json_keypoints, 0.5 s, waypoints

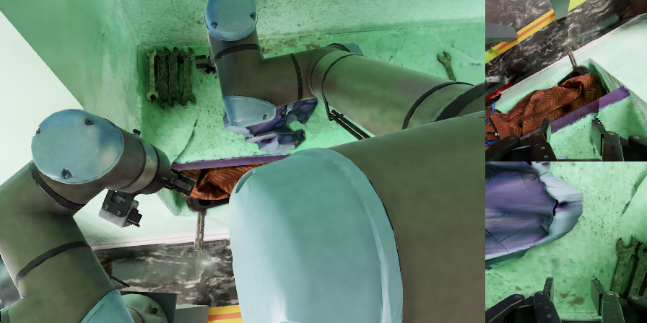R 564 67 103, 37 10 -93, -15 99 5, 45. L 281 152 153, 24 -10 -97, 37 93 0, 50. Camera 73 1 759, 38 3 -93, 4 -100 -1
{"right": {"points": [520.1, 55.1, 213.6, 568.9, 34.8, 101.0, 559.1, 99.3, 104.1]}, "left": {"points": [252.9, 163.1, 269.1, 294.2, 184.0, 153.1, 268.1, 119.4, 153.1]}}

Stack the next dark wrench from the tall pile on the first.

{"right": {"points": [508.3, 215.0, 206.3, 559.3, 196.3, 94.5, 549.4, 260.3, 98.1]}, "left": {"points": [253.0, 163.1, 269.2, 294.2, 184.2, 153.1, 268.2, 119.4, 153.1]}}
